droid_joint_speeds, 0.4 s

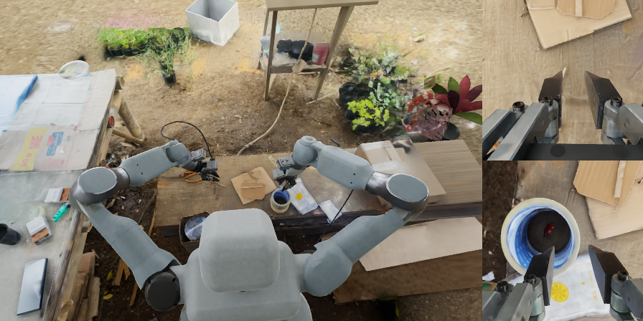R joints 57 32 -99 106 34 -25 -65, 407 -217 132, -5 21 -98, 98 18 -1, 33. L joints 125 53 -69 -92 -70 11 42, 487 80 111, 0 -50 -87, -100 -1 0, 20. Camera -88 -4 1252, 50 -3 -86, -8 -100 -2

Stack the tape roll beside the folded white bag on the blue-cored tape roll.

[0.15, -0.07, 0.00, -0.01, -0.02, 0.03, -0.17, 0.67, 0.00, 0.00, 0.00, 0.00, 0.00, 0.00, 0.00, 0.79]
